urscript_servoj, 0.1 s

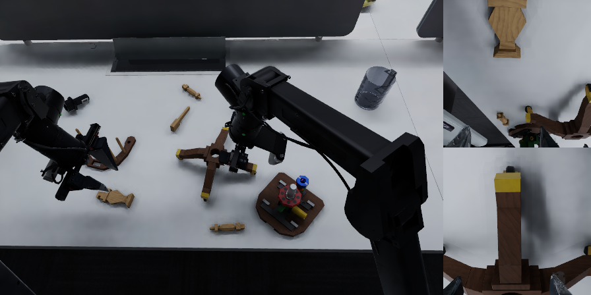R joints 36 127 116 -65 -7 140, 394 -8 84, 8 22 -97, -96 27 -2, 64. L joints 6 104 86 -80 26 -70, 314 259 118, -9 -45 -89, 98 -20 0, 48. Camera 4 4 707, 54 2 -84, -1 -100 -3
servoj([0.6248, 2.2161, 2.0172, -1.1402, -0.1151, 2.4487]) # right
rq_move(69) # right
servoj([0.0983, 1.8092, 1.5069, -1.3922, 0.4528, -1.2149]) # left
rq_move(114) # left

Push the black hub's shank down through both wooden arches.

servoj([0.6225, 2.2178, 2.0135, -1.1451, -0.1224, 2.4418]) # right
rq_move(67) # right
servoj([0.3187, 1.7188, 1.4192, -1.2942, 0.4809, -1.1000]) # left
rq_move(111) # left
